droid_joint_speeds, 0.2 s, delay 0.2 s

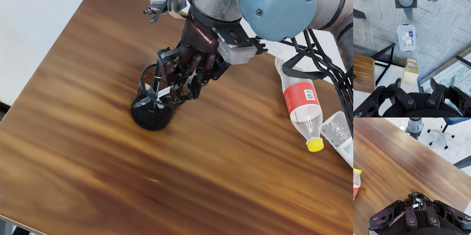R joints 97 -63 61 -78 -92 -12, 616 -209 124, -16 -5 -99, -34 94 0, 32. L joints 72 -127 112 -102 -83 -15, 370 468 268, 48 -2 -88, 1 100 -1, 88. Camera 157 22 706, 54 -29 -79, -3 -95 32

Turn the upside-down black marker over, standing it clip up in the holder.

[0.00, 0.00, 0.01, 0.00, 0.00, 0.00, 0.64, 0.00, 0.00, 0.00, 0.00, 0.00, 0.00, 0.00]
